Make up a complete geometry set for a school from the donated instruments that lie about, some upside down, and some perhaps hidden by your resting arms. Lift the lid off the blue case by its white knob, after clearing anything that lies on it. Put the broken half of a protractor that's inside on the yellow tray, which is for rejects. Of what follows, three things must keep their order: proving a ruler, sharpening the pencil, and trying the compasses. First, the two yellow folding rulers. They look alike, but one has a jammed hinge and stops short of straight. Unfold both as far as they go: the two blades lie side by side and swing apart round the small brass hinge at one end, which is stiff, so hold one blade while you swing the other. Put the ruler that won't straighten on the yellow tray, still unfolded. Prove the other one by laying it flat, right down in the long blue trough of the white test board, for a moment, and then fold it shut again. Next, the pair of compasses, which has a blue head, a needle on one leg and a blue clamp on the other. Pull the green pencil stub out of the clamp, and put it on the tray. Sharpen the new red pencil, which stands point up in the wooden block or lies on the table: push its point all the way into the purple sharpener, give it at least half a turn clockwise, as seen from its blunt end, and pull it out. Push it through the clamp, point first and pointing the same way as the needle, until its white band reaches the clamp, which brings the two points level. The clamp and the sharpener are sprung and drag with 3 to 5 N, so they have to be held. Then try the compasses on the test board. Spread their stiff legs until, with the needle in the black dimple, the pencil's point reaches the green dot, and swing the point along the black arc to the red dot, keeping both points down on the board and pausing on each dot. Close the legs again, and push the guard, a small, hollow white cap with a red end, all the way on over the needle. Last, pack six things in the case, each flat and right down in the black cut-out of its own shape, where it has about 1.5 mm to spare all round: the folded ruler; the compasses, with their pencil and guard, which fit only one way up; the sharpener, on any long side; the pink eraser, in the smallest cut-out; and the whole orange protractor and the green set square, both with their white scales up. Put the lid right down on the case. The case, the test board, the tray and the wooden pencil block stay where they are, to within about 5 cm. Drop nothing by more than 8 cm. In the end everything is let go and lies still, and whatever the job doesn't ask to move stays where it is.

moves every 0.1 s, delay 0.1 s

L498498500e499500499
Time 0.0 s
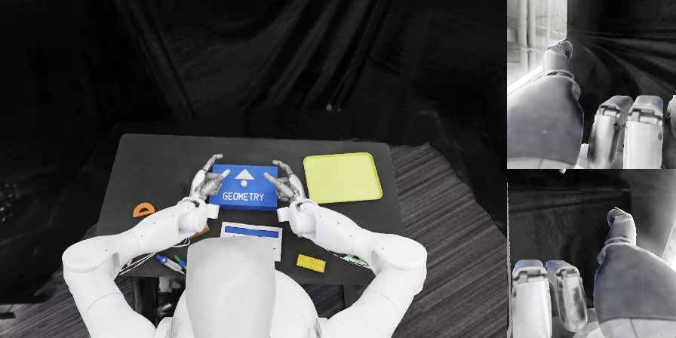C564 R513747364412490546470437428096e594701277 L476740366588481543474556579096e392705278

L492494500503502501500e495498496
L484488500506504501500e490497492
L476484500508505502500e485495488
L470482497510506505500e481493484
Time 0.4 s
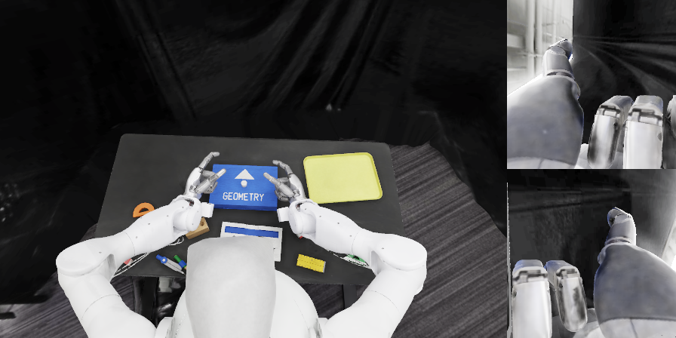C564 R513747364412490546470437428096e594701277 L471736365591480537477550583096e388703275

L465482494511508508500e478491480
L461484490511510511500e477489477
L457487486511510514500e477486474
L454492483509510518500e477484472
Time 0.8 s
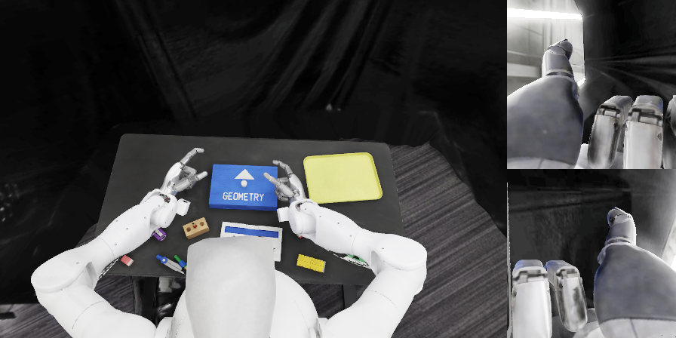C564 R513747364412490546470437428096e594701277 L456728361597489521483532593096e380699266

L451498480507510521500e478482470
L448503477504510524500e480481470
L445508476501509526500e483480469
L443511475500507526500e486480471
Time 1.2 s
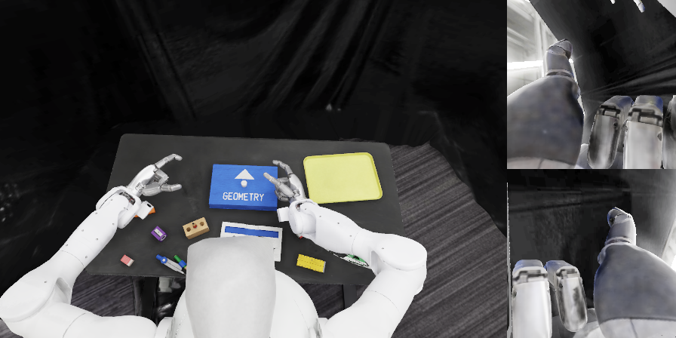C564 R513747364412490546470437428096e594701277 L435728351597522505491520598096e371691253

L442512476498505526500e488480472
L444510477496503525500e491481475
L448508479495502523500e494483478
L456506482495501519500e496487483
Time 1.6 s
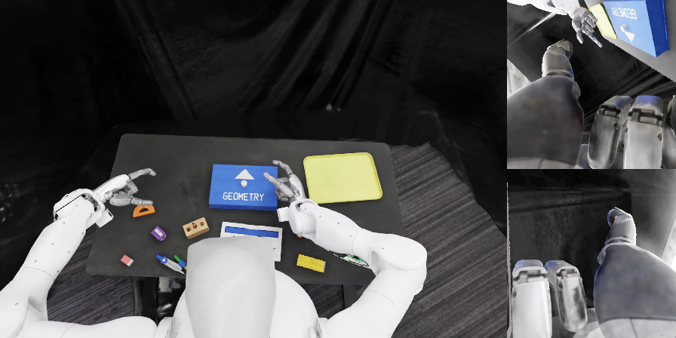C564 R513747364412490546470437428096e594701277 L411733339582557495491522597096e367683242

L467503487497500513500e497490487
L481501492498500507500e499495492
L492500497e500498497
L498501500
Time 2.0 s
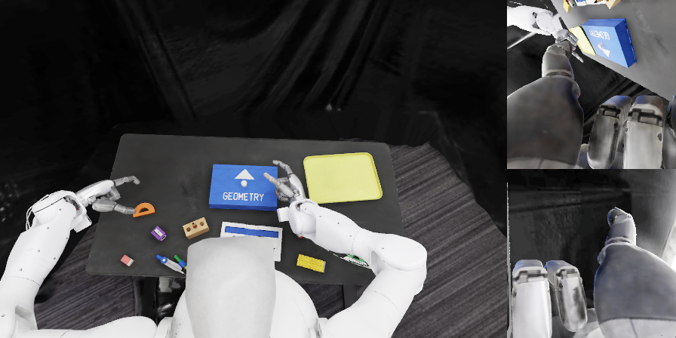C564 R513747364412490546470437428096e594701277 L400734334571570492487525596096e366679237

hold
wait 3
R503499500e502500498
R511496498502499500500e506501492
R521493496505499500500e512502484
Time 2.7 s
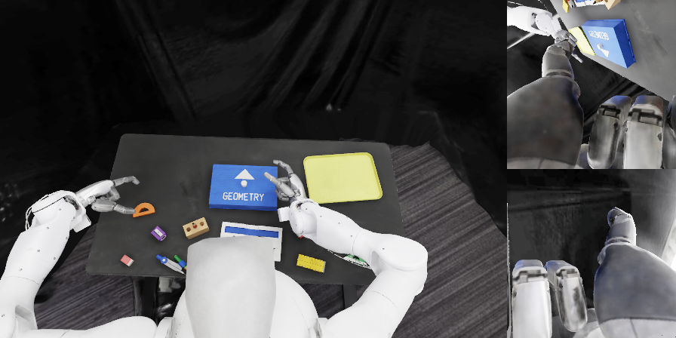C564 R515746364412489546470438428096e595701275 L399734334571570491487525596096e366679237

R532490494506499499500e516501477
R541487489507497497500e521498470
R548487485508496494500e523495465
R553488480509495490500e523491462
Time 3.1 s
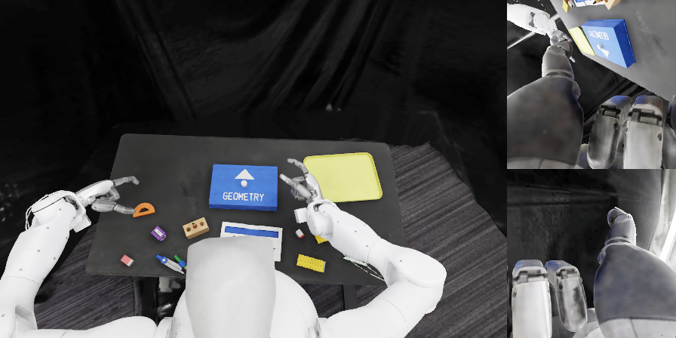C564 R530741361409487541472447420096e603700265 L399734334571570491487525596096e366679237

R555489475508494486500e522485460
R555490471506492482500e520478460
R553492467504490477500e518472462
R549495465502489474500e514468465
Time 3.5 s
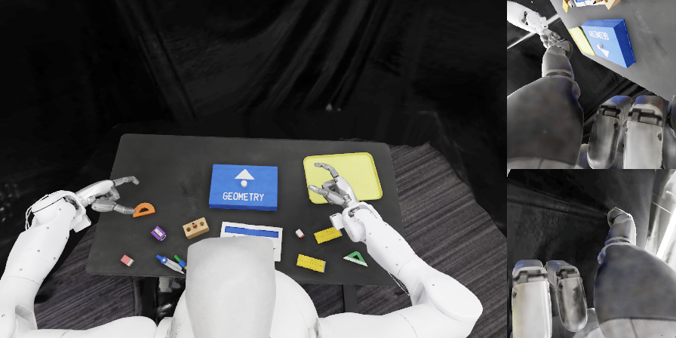C564 R553736350404506529471464411096e612693248 L399734334571570491487525596096e366679237

R546497465499488473500e510465471
R542499467496488472500e507463477
R537499470495489473500e504465482
R533498475495490475500e501469486
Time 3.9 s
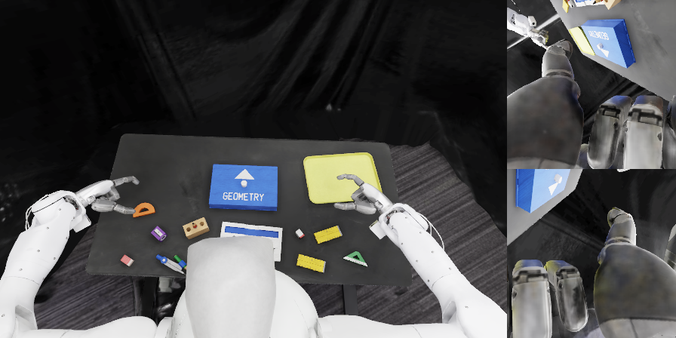C564 R573735336411545510476474406096e617678237 L399734334571570491487525596096e366679237

R527498480495492479500e500474492
R519499485495494485500e499478497
R511500491497496491500e499487499
R505501496499499497500e500495500
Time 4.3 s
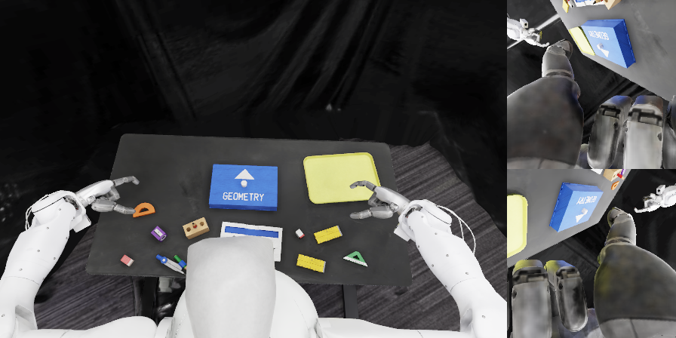C564 R583734328427568498479475405096e617668233 L399734334571570491487525596096e366679237

hold
hold
hold
hold
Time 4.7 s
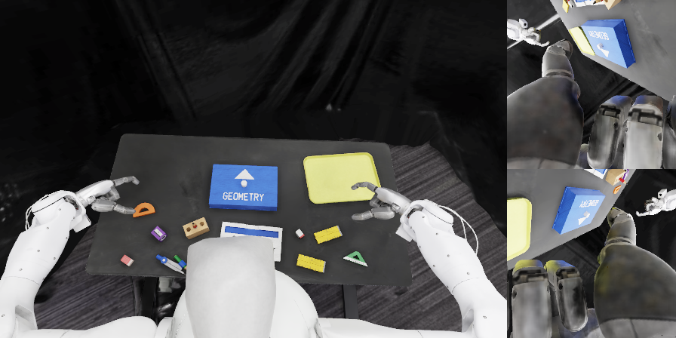C564 R584735328428569497479475405096e617667233 L399734334571570491487525596096e366680237

L503502501e500501501
L512509507e502506508
L526518514498501500500e504512519
L539526519497503501500e507516529
L551529523498504502500e512518537
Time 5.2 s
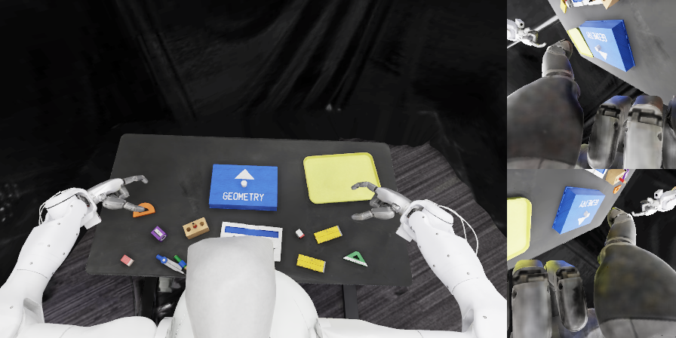C564 R584735328428569497479475405096e617667233 L407741338571570489488527596096e367683243

L563531525497505504500e517518543
L572531524497506506500e523515550
L579528522499507509500e530510553
L581525519501508512500e537504554
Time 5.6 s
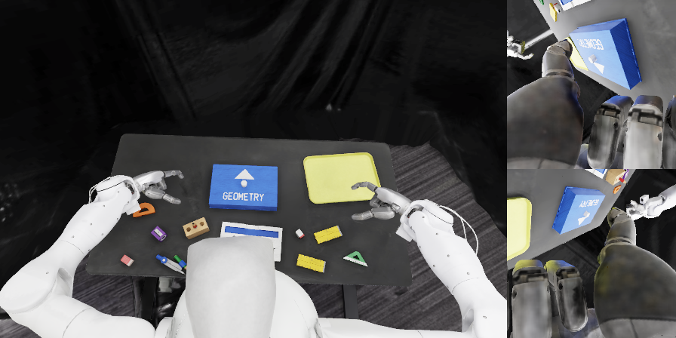C564 R584735328428569497479475405096e617667233 L435755349563575480493531595096e375690263

L579521516502509514500e543498554
L574516513504510517500e548491550
L567511511508509519500e550485544
L557506511510508519500e551481537
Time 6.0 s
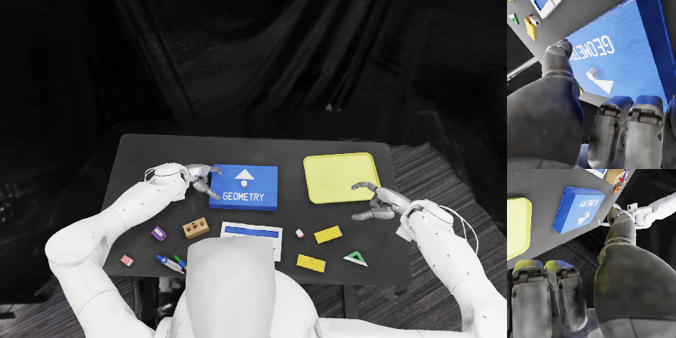C564 R584735328428569497479475405096e617667233 L467764357540589477499526597096e393688285

L547502511511507519500e550478530
L538498512513506518500e547478523
L529494512513505515500e541479516
L522493510511504512500e534482510
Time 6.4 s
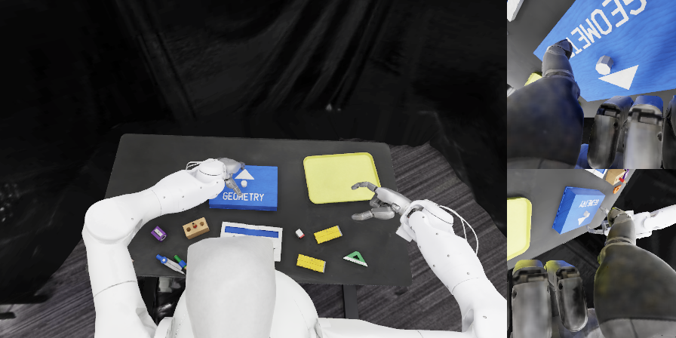C564 R584735328428569497479475405096e617667233 L485765363511599490503509600096e413679298

L515493508508503509500e526486506
L508495505505502505500e515492503
L503498502e505497501
hold
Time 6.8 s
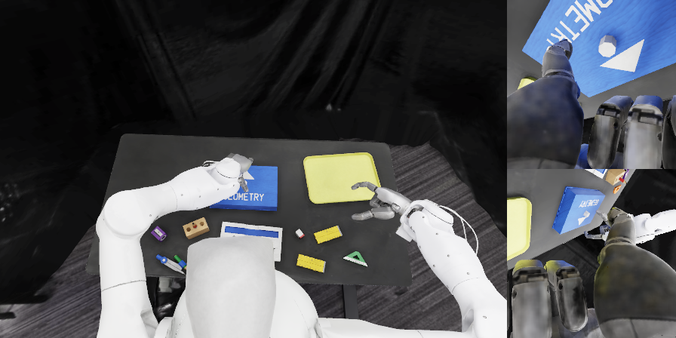C564 R584735328428569497479475405096e617667233 L491762366500600500506500600096e423674301

hold
hold
hold
L500504499500499500460
L499508498500499500460
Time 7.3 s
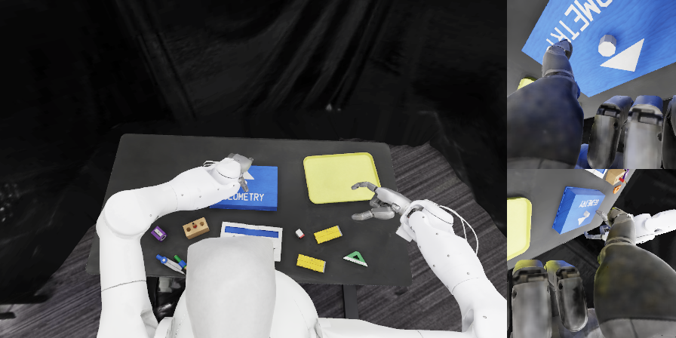C564 R584735328428569497479475405096e617667233 L491763366500600500506500600083e423674301

L498509497500500500472
L498508497500500500486
L498507497500500500495e504497501
L499507498e506495501
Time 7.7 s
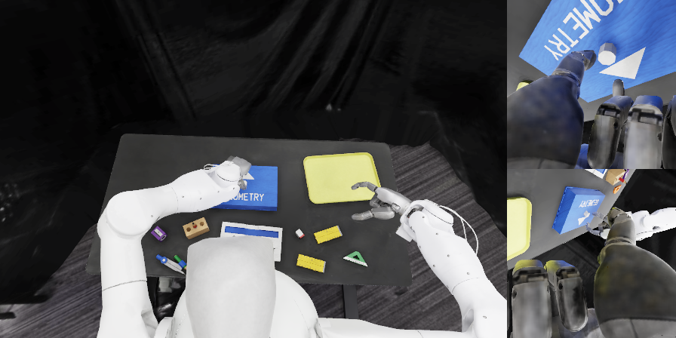C564 R584735328428569497479475405096e617667233 L490766365500600500505500600040e423676301

L500505498
L500505498
L500505499
L500505500
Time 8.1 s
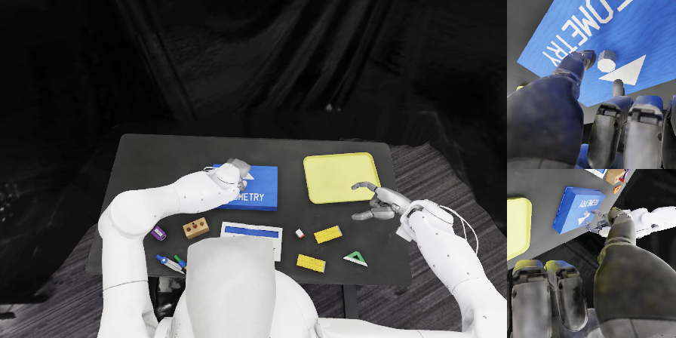C564 R584735328428569497479475405096e617667233 L490768364500600500505500600040e425675301

L500504500
L500504499e507495501
L500504499e508494501
L501502500
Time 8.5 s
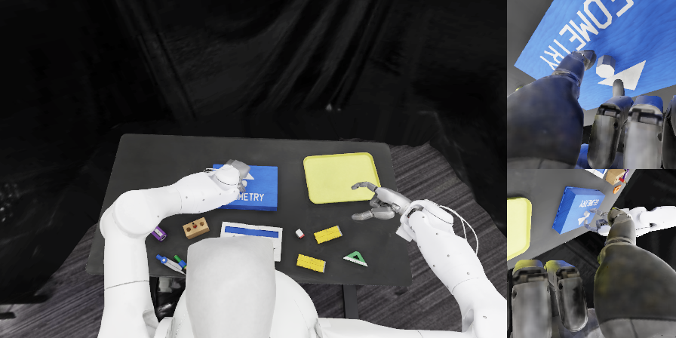C564 R584735328428569497479475405096e617667233 L489770364500600500505500600040e426675302

L501503500
L501503500
L500503499
L501503499500500500486
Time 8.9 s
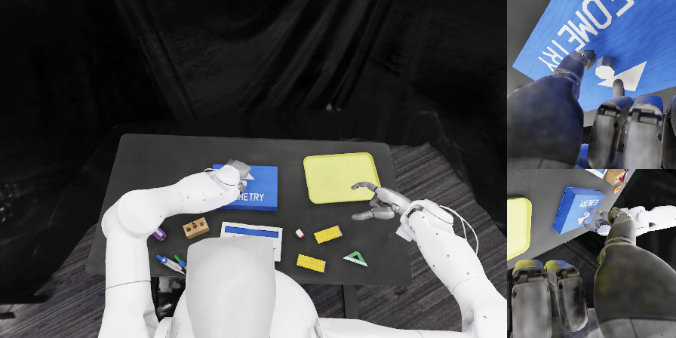C564 R584735328428569497479475405096e617667233 L490771364499600500505500600040e427675302

L501503500500500500486
L501503500e507497501
L502503500e508497501
L503502500
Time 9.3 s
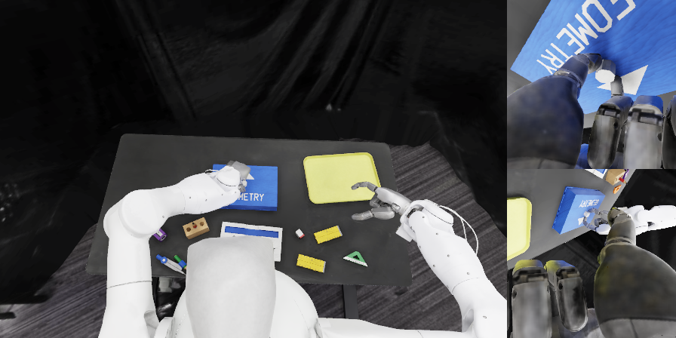C564 R584735328428569497479475405096e617667233 L490773364499600500505500600025e429675302

L501502500500501500487
L500501500500501500487
L500500499500500500494
L500500499500500500494
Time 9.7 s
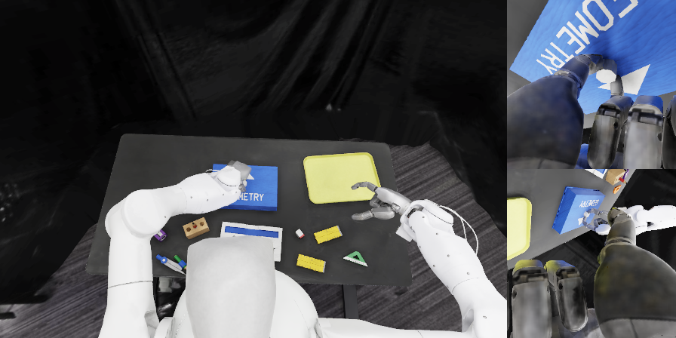C564 R584735328428569497479475405096e617667233 L490773364499600501506499600020e429675302

L500500500500500500494
L500500500500500500504
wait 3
L500494500
L500488500
L500486500
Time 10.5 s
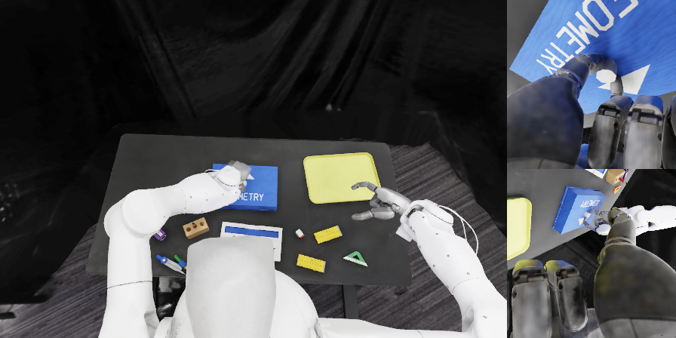C564 R584735328428569497479475405096e617667233 L490772364499600500506500600020e429674302

L500486501
L500486501
L500486501
L499489501e503487499
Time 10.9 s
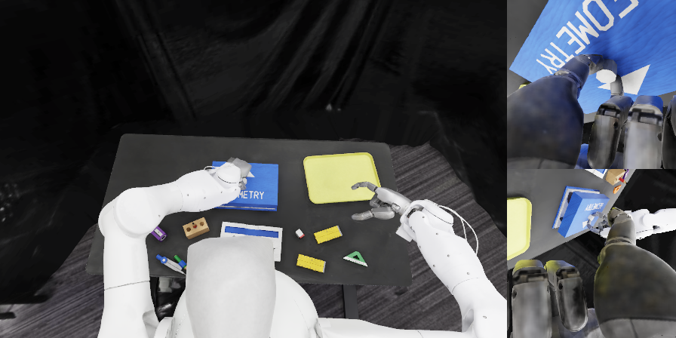C564 R584735328428569497479475405096e617667233 L490766364499600500506500600020e428669301

L499489501e504486499
L501486501
L501486500
L500486500
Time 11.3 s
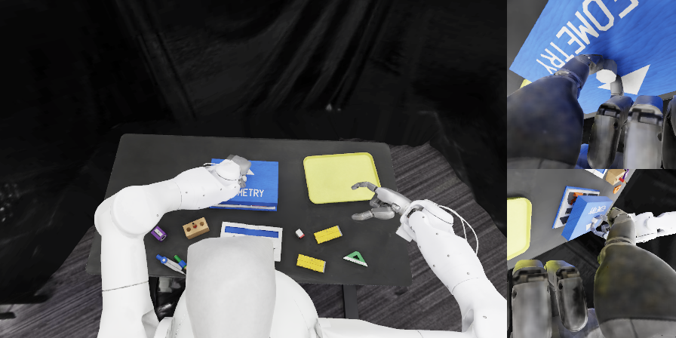C564 R584735328428569497479475405096e617667233 L490761364499600500506500600020e428665301

L500489501
L500495501
hold
Le504496500
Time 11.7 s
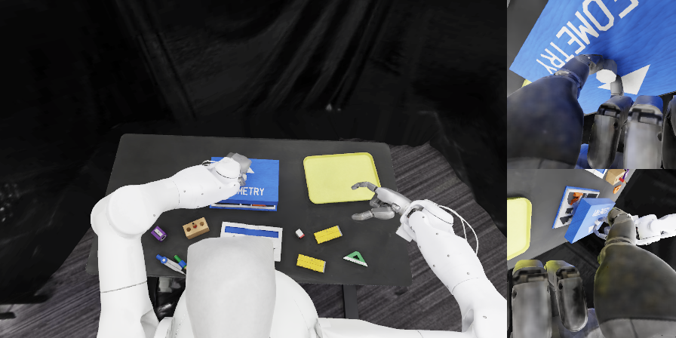C564 R584735328428569497479475405096e617667233 L490757364499600500506500600020e427662300

Le504496500
hold
hold
hold
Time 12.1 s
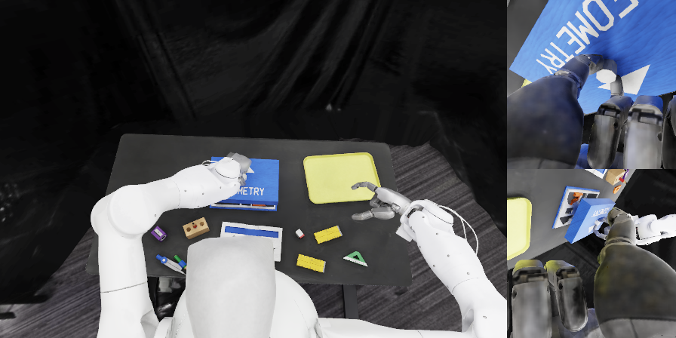C564 R584735328428569497479475405096e617667233 L490757364499600501506499600020e428661300

hold
hold
hold
L498499505e498502500
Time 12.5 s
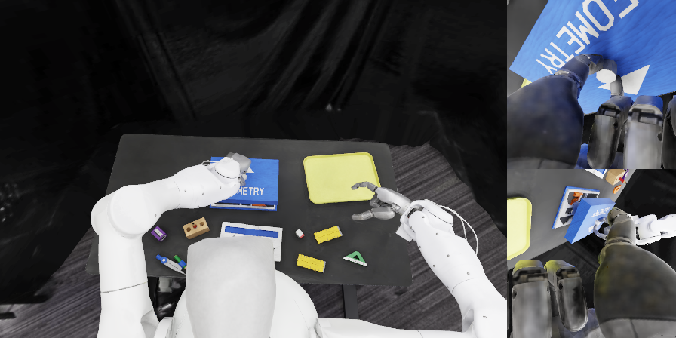C564 R584735328428569497479475405096e617667233 L490757364499600501506499600020e428662300

L490498519501500497500e492509501
L477498535502499495500e484516501
L459500546503497494500e478523499
L437505550503496495500e472528497
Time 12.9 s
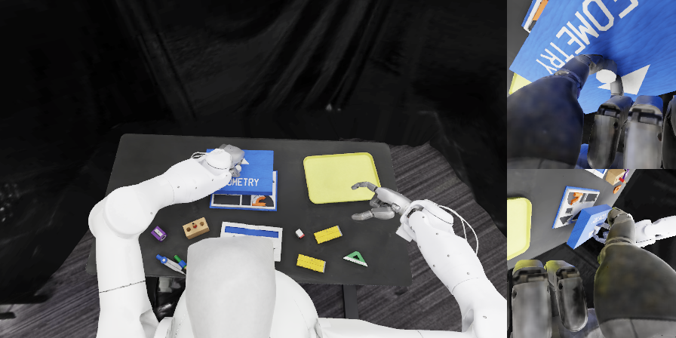C564 R584735328428569497479475405096e617667233 L483756375505600504505496600020e423667300

L414511546502495498500e470531494
L396517535500493500500e469531491
L385522521498492503500e470530488
L384524506496491504500e473527487
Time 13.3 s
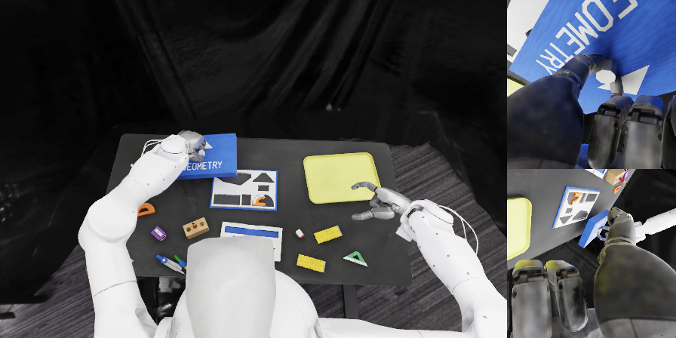C564 R584735328428569497479475405096e617667233 L442761392506600506496494600020e410679297

L394522493496491504500e477521487
L417517487496494504500e482515489
L451510490497496503500e490509493
L484504495e496503497
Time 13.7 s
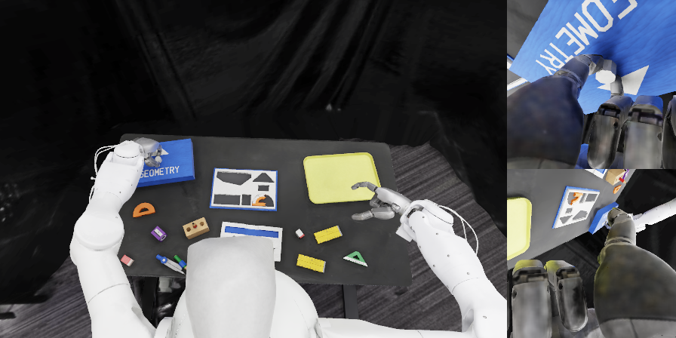C564 R584735328428569497479475405096e617667233 L402769389500600501486499599020e402688292

L498500499
hold
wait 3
L500502500
L500504500
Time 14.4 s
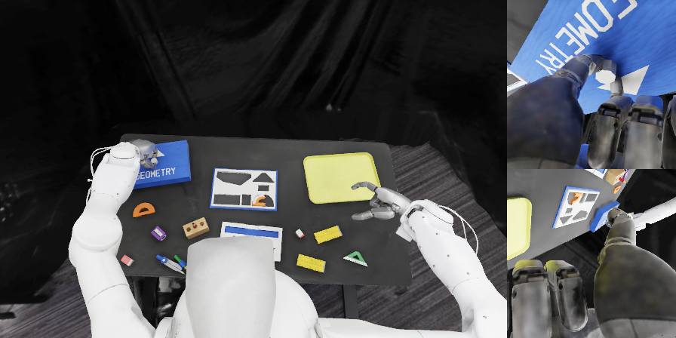C564 R584735328428569497479475405096e617667233 L400770388499600500485499599020e401688291

L500504500
L500502500
L501502500
L501503500
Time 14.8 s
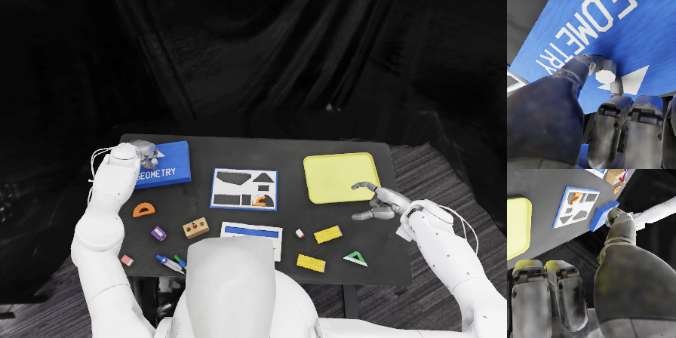C564 R584735328428569497479475405096e617667233 L400771388499600500485500599020e402689291

L500503500
L500503500
L501503500
L501503500
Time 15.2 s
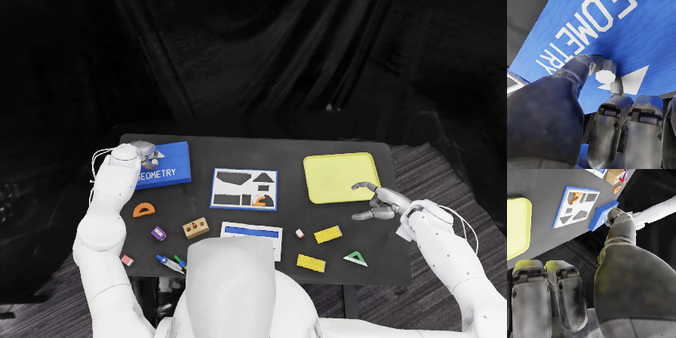C564 R584735328428569497479475405096e617667233 L400772388499600500485500599020e403690292

L500503500
L500504500
L501504500
L501503500
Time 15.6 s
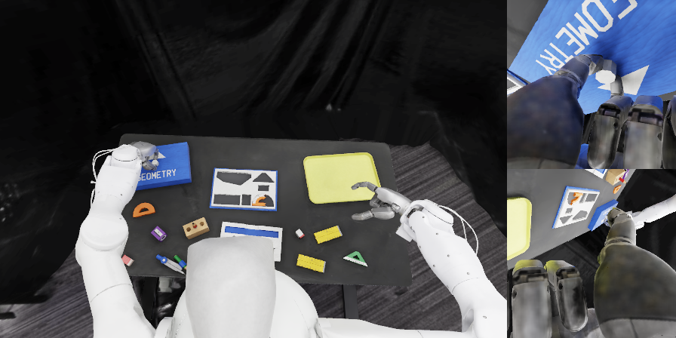C564 R584735328428569497479475405096e617667233 L400774388499600500485500599020e403691292

hold
hold
hold
hold
L500500500500499500514
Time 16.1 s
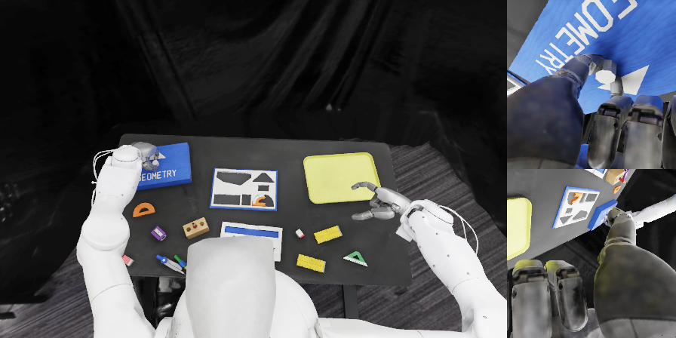C564 R584735328428569497479475405096e617667233 L400774388499600500485499599020e404692292

L500500500500499500509
hold
hold
hold
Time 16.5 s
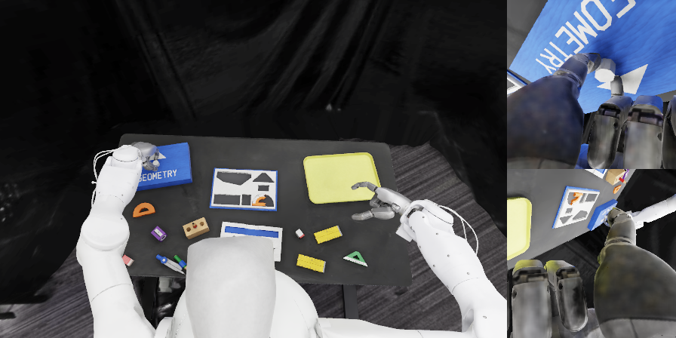C564 R584735328428569497479475405096e617667233 L400774388499600501484499599026e403692292

hold
L500497500500500500507
L500494500500500500507
L499490500
L499487500
L499486500
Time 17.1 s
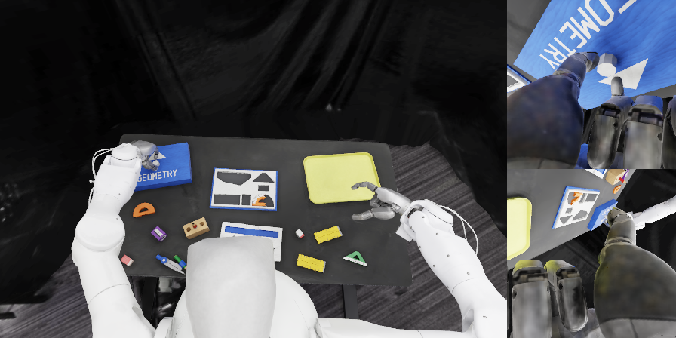C564 R584735328428569497479475405096e617667233 L400771388500600500484500599031e402689291

L499486500
L499486501
L499486501
L500490500
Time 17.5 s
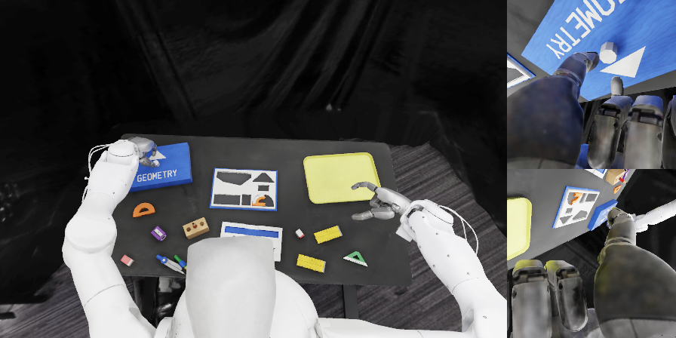C564 R584735328428569497479475405096e617667233 L400765388500600500484499599031e399685290

L499496500
hold
hold
hold
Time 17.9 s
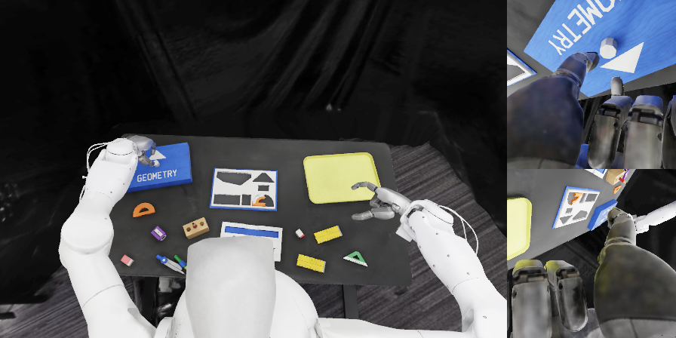C564 R584735328428569497479475405096e617667233 L400763388499600501484499599031e398683290

hold
R494502502502497498473
R489505504503493497473
R488505504504493497491
R488505503504493497500
